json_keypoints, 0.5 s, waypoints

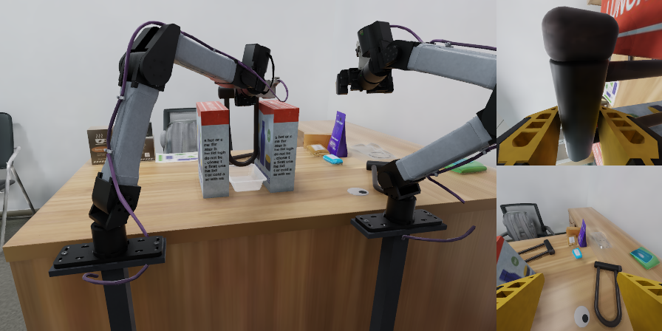R 257 -346 318, 90 -29 -33, -29 -95 5, 92. L 418 -17 302, 98 2 -18, -17 -2 -98, 40. Camera -604 174 372, 93 -20 -30, -21 -98 0
{"right": {"points": [149.5, -310.9, 358.5, 273.5, -292.3, 315.8, 240.5, -399.6, 321.0]}, "left": {"points": [299.8, -20.0, 323.0, 412.7, -17.8, 272.3, 423.2, -16.6, 331.7]}}

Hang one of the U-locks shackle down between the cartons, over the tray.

{"right": {"points": [149.6, -310.8, 358.3, 273.7, -292.0, 315.6, 240.5, -399.7, 320.8]}, "left": {"points": [304.4, -19.9, 307.2, 420.3, -16.8, 274.7, 424.1, -16.8, 294.4]}}
